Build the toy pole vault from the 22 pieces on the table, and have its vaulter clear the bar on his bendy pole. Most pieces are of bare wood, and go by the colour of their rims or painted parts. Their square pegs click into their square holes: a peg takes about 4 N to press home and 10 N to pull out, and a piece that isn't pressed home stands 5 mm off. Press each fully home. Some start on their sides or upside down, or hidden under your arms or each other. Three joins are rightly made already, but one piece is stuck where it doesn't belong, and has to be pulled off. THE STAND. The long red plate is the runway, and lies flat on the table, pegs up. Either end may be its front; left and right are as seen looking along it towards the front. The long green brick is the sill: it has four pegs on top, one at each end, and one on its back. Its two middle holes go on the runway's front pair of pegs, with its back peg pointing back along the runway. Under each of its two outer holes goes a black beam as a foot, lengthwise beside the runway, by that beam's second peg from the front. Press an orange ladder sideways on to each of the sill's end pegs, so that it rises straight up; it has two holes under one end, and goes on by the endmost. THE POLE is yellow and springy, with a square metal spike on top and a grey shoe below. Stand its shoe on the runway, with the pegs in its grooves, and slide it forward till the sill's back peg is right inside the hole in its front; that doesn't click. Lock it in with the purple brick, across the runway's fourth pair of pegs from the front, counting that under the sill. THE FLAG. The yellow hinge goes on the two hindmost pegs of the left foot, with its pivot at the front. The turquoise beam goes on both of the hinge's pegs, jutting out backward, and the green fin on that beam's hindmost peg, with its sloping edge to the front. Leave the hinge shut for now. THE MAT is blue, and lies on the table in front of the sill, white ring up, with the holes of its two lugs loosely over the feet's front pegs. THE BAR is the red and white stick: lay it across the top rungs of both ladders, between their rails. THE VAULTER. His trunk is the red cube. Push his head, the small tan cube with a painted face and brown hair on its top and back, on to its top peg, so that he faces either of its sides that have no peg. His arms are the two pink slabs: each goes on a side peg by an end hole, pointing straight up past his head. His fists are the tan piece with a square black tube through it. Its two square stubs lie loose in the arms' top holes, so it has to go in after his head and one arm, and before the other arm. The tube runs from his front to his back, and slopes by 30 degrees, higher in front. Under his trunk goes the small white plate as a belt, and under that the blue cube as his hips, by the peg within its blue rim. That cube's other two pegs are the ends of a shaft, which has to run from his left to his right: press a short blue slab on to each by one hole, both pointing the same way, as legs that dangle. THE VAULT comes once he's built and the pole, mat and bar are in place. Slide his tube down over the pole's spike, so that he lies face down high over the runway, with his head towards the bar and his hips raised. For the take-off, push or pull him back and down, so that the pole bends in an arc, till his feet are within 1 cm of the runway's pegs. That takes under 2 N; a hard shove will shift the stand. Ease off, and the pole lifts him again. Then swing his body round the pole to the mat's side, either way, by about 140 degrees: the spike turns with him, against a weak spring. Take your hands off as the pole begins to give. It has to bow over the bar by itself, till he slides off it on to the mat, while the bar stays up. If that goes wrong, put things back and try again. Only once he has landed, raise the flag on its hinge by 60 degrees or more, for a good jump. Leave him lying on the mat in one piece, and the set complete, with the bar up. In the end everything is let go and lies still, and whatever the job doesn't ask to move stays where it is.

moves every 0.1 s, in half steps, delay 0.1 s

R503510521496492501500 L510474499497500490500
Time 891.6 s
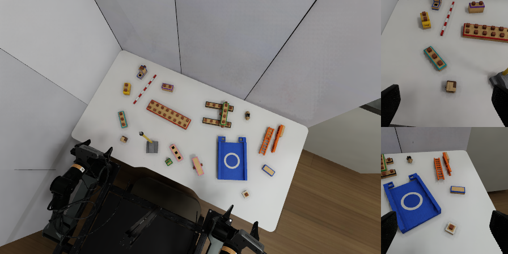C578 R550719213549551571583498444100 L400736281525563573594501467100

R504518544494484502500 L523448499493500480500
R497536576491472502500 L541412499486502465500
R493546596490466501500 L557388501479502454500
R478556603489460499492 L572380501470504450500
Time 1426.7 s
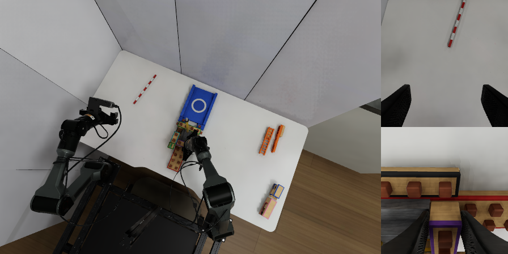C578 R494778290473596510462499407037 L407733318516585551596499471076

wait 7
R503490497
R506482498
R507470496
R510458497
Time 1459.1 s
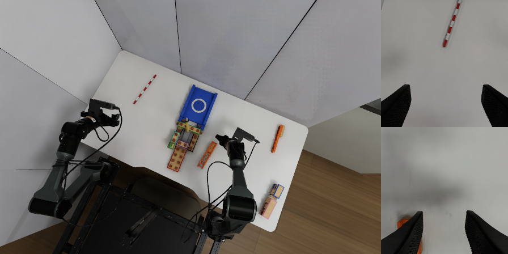C578 R549772291503597524584510446045 L411731315519584551596496471077

R635478531513488497500 L569498424485494489500
R634478527516488494500 L568494438488492492500
R638478519515488490505 L582484466493490495500
R638480513515488487505 L597472487500490497500
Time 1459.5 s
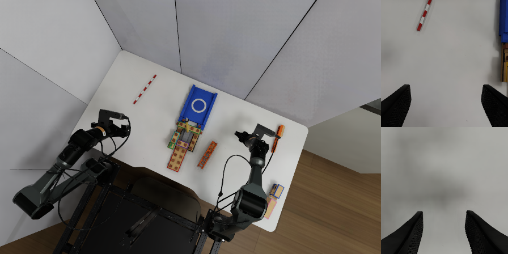C578 R573769296504595532587512452046 L424731302525586545595487472077

R641482508515488484500 L616472503506492498500
R642484502514488483500 L628478508510494499500
R643488498514488480500 L633488504513496500494
R645492497512488477500 L636494502514500501494
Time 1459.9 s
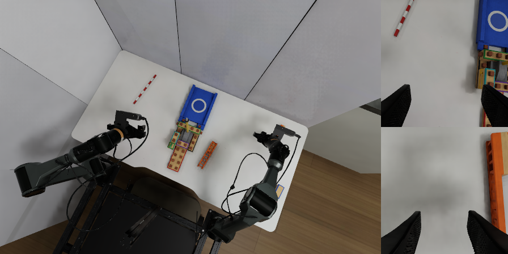C578 R597768297510591539590508458049 L444727302525584547596486474075

R621510506509490479500 L635502495516502500493
R598526516508494482500 L637506488516504500500
R556520516506496489500 L636516480516508500495
R528506511506498495500 L637522475516510497500
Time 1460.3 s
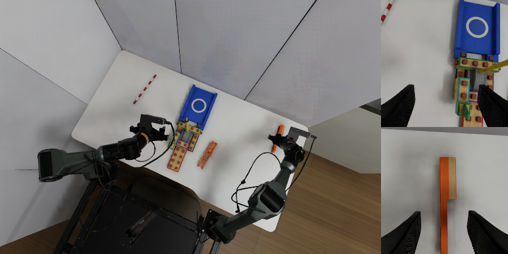C578 R616772297517589543593501462049 L466729300525581553595489472067

R511490506 L633532467516512497495
R509484508 L631538462516512497500
R508484506 L627548457514512498495
R510484505 L622554455513514497500
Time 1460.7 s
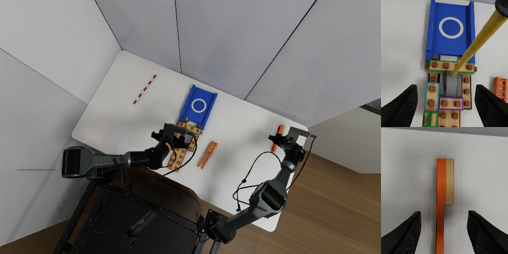C578 R617774297517588544593501463049 L488736294528577557593492465061

R508486506 L616562451513514497500
R510486505 L612568449513516497500
R508486503 L605576447513516500500
R508486503 L599582446511516501500
